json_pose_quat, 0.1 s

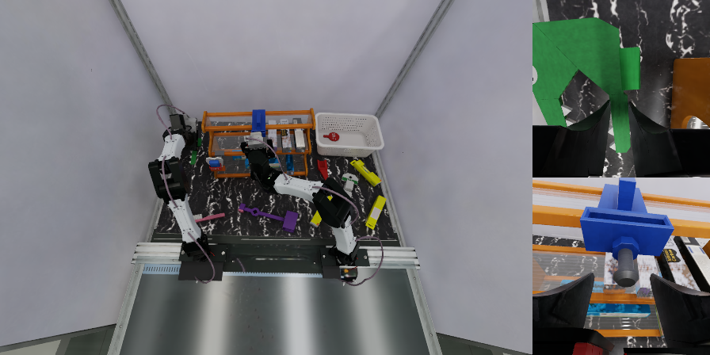R 431 68 241, 100 4 -3, 4 -99 15, 77. L 509 420 99, 58 3 -81, -2 -100 -5, 25. Camera -152 17 975, 49 2 -87, 3 -100 -1
{"right": {"position": [0.431, 0.068, 0.241], "rotation": [0.039, 0.713, 0.065, 0.697], "gripper": 0.077}, "left": {"position": [0.509, 0.420, 0.099], "rotation": [0.022, -0.952, 0.018, -0.304], "gripper": 0.025}}

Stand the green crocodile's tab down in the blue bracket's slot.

{"right": {"position": [0.407, 0.073, 0.281], "rotation": [-0.012, 0.687, 0.031, 0.726]}, "left": {"position": [0.517, 0.417, 0.158], "rotation": [0.019, -0.934, 0.034, -0.354], "gripper": 0.000}}
